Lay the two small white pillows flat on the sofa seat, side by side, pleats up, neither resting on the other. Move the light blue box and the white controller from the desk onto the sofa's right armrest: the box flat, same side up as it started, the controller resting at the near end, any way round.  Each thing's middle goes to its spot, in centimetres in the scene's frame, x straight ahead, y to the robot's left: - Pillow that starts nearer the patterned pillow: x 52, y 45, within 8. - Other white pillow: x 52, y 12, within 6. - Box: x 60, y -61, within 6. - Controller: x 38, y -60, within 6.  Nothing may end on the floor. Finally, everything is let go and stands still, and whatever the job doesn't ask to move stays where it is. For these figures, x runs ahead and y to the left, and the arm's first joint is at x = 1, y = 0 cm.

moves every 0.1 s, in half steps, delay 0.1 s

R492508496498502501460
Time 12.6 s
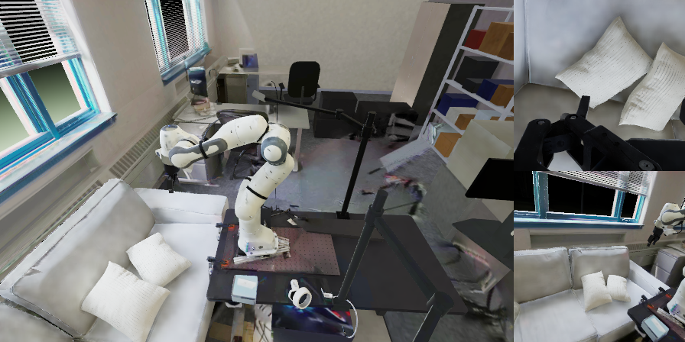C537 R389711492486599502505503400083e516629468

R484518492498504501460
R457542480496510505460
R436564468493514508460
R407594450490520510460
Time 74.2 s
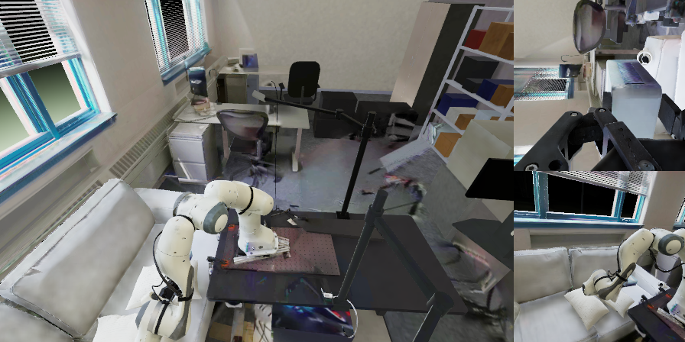C537 R404767418512514598498599486045e443669410

R384508675487486500490
R401512685489484498490
R415514689489484498490
R429518694489482498490
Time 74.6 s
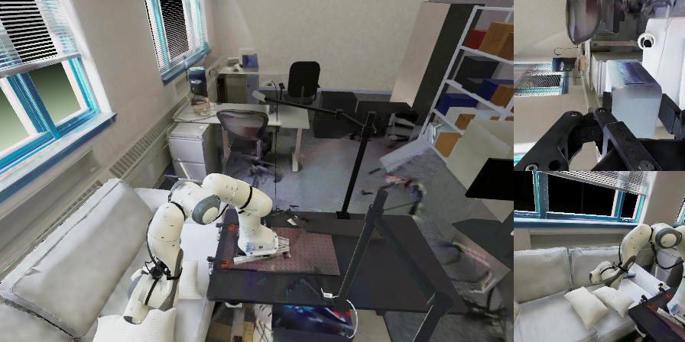C537 R385769443511517598497599483045e437663420

R440520696488482497490
R450528693488482497490
R456534691488482497490
R462542689485480496490
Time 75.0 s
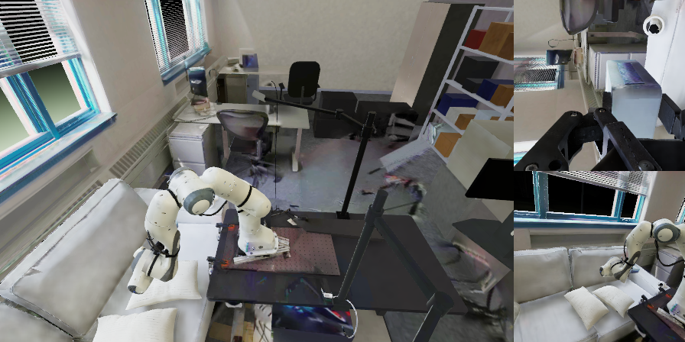C537 R375772473507519598497598481045e431659430

R467550685485480496490
R473558683486480498490
R478564680486480498490
R483574676487480500490
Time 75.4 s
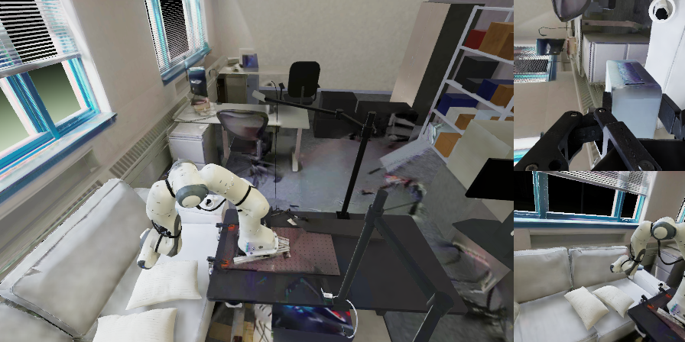C537 R368778503502522598500598478045e426658441

R486586674487480500490
R489596671487480500490
R491604670486480498490
R492610669486482498490
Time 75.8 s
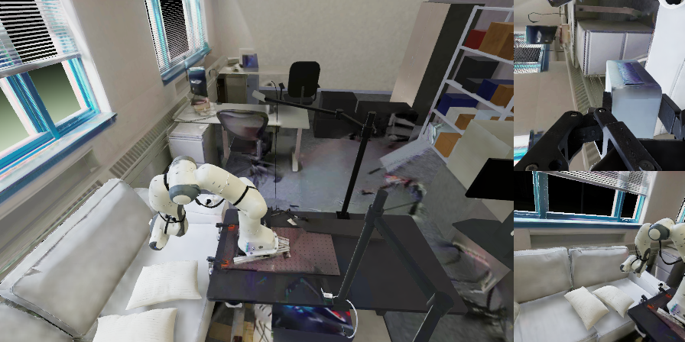C537 R366786532495525597501597476045e419663450

R489616668486482498490
R491622667486482498490
R491628667486482498490
R494632668486482498490
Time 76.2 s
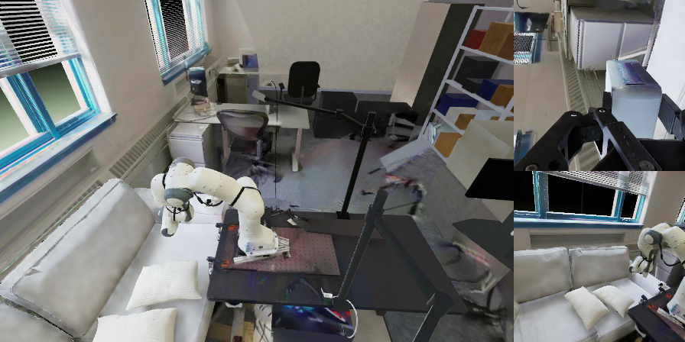C537 R364797560489526596503597474045e412674462

R497636668485482496490
R499640668483482498490
R503642670482482496490
R504642665482484496490
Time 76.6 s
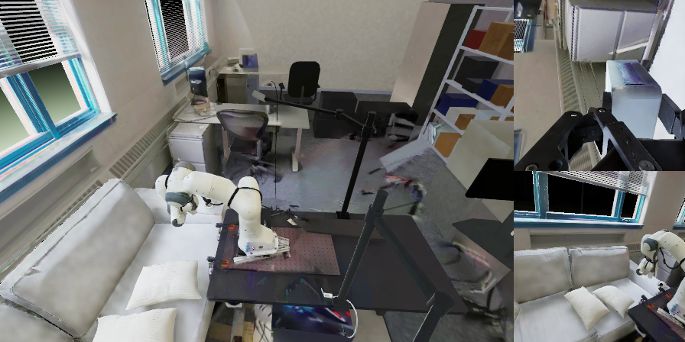C537 R362809587482527595506596474045e407690477

R506640658480486497490
R508636634480488497490
R510630613480488497490
R511624582480490497490e553602610
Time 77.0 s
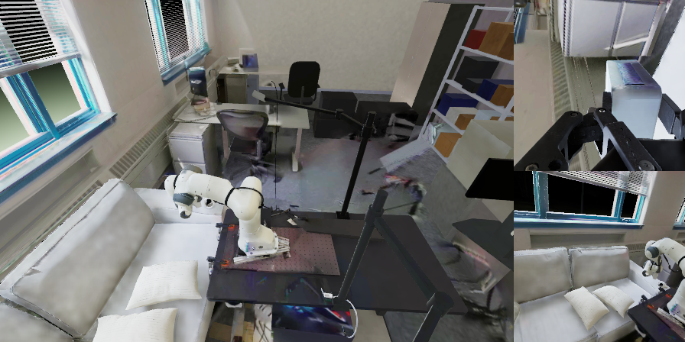C537 R361820612476528593508596473045e409707494

R513620558482492496490e555590596
R517618535482496496490
R518618524482496496490
R521616514482498496490
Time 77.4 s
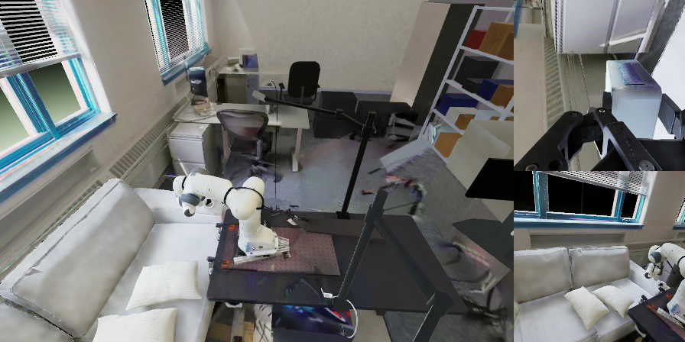C537 R360830622473529592509596473045e415719505

R523618510482498496490
R525608506484500495490e561570557
R528598504484502495490e558560554
R529576506485502496514
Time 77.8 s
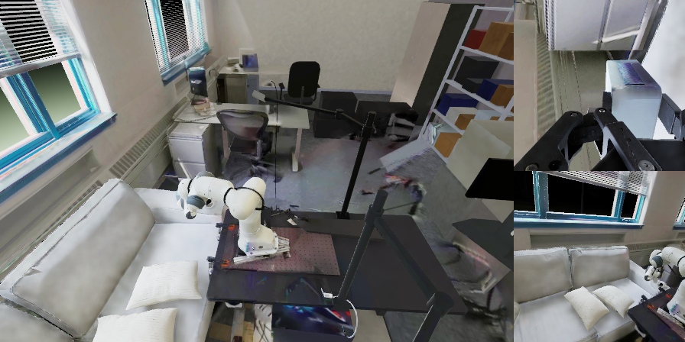C537 R359840623472530591510595471045e420728510

R529554508489500498514
R525542506489500498514
R525544496488500497508
R529552488485500496500
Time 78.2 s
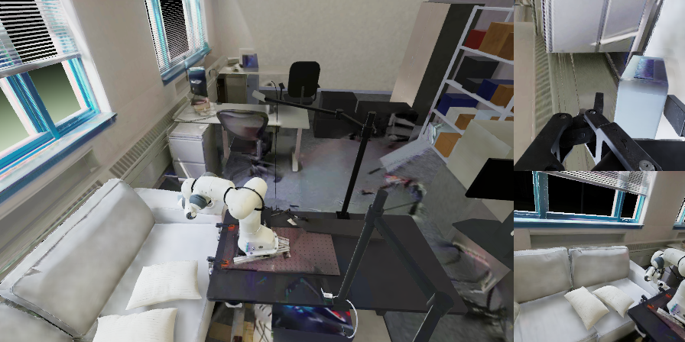C537 R359841626472530591509596472059e423731513

R534556485484500495500
R533552487486500495500
R525538494489500496500
R513520498493500498500
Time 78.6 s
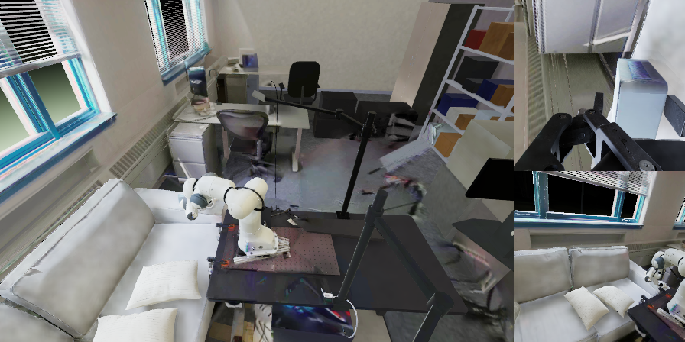C537 R362847624473533590510594468059e425732515

R500508497
R495500496
R495502494
R500504493
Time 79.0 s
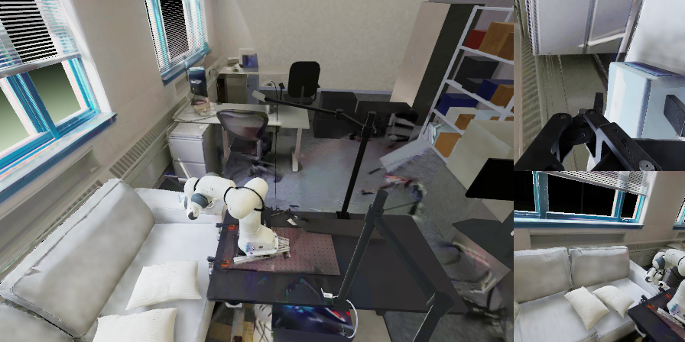C537 R363848625473535590510594466059e426733516

R504504495
R502502496
R503502498
R503502498
R503502498
hold
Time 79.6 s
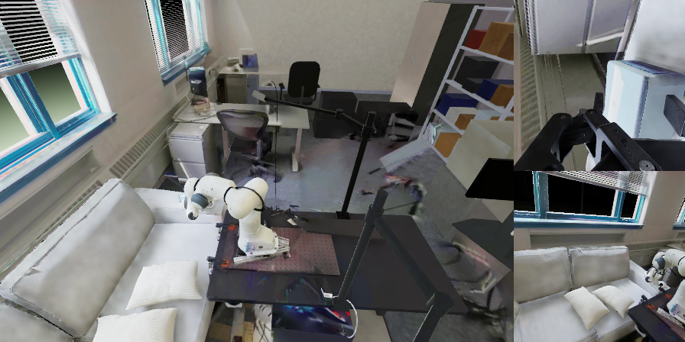C537 R363848624473536589510593466059e426733516

hold
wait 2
R505498486
R508498474
R513492455
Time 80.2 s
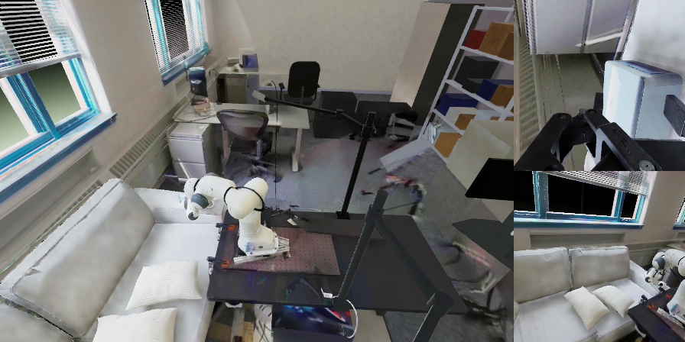C537 R363849623473536589511593465059e425733515

R519482443
R519444443e447396470
R520412447e444366469
R524380452501504504524
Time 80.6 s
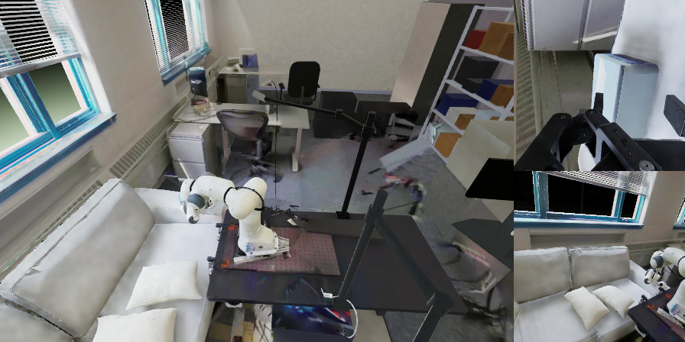C537 R364849616472536589513593466059e421727511

R527362452498504504524
R529364453498504504522
R531374454498504504513
R531402464500504503505
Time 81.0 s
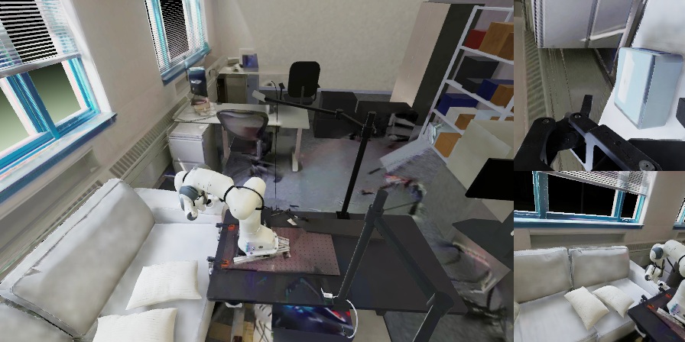C537 R365835610472537589513593466081e415710507

R530424473501504504500
R524448485504504505500
R520464493504504505500
R513474500504502505500
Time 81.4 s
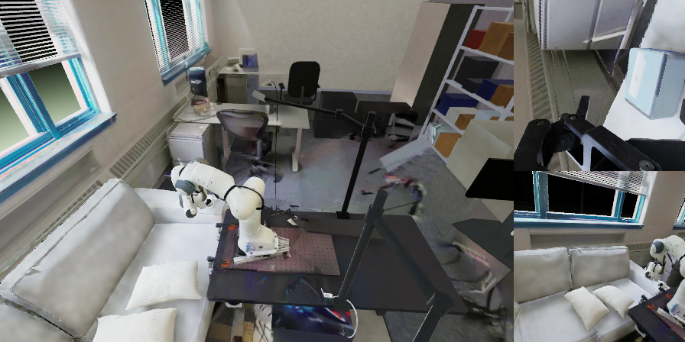C537 R367826606473538588513593464083e413699504

R510478503502502506500
R506478505503502508500
R505476506503502508500
R502478506
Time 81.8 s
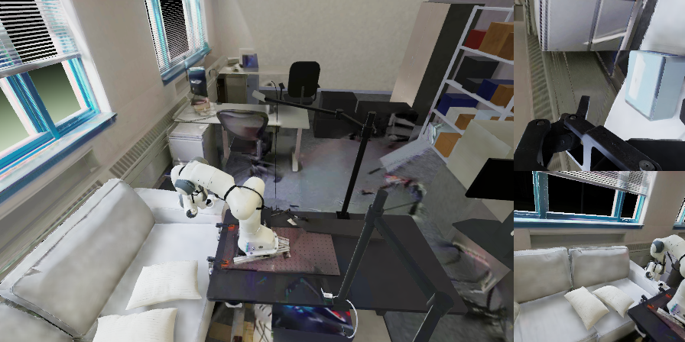C537 R368825606473537589512593465083e413697504

R501484502
R500492500
hold
hold
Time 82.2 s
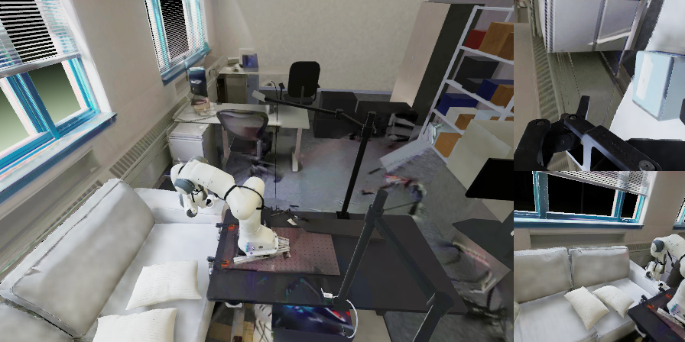C537 R368823606473536589510593465083e413696503

hold
hold
hold
hold
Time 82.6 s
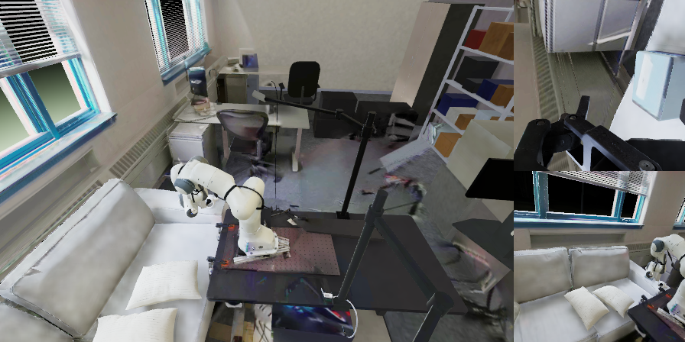C537 R368823606473536589510593465083e413696503

hold
hold
hold
hold
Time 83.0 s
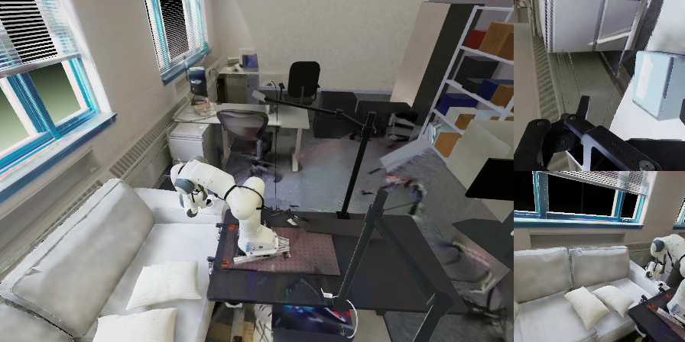C537 R368823606473536589510593465083e413696503

hold
hold
hold
hold
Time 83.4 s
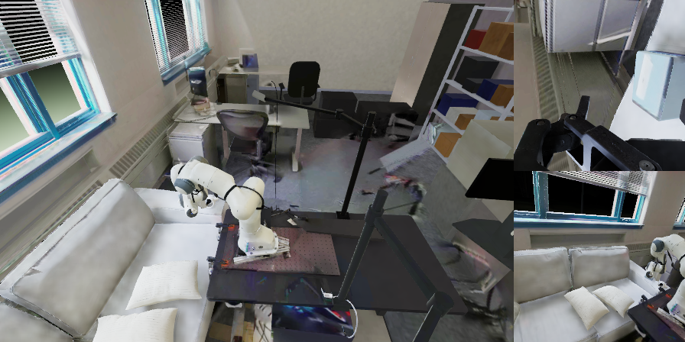C537 R368823606473536589510593465083e413696503

done
